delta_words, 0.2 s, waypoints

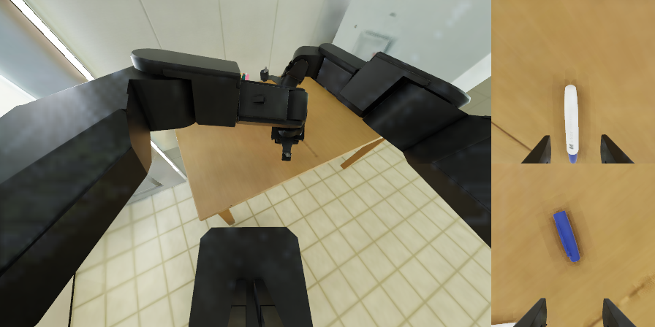R 128 372 491, -25 96 8, 28 -1 96, 35. L 154 417 335, 18 96 23, -97 15 17, 31. Base. Camera 470, 0 87 50, 100 0 0

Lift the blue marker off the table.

R left 1 down 4 near 2 tipaway 0 open 1 L away 1 open 2
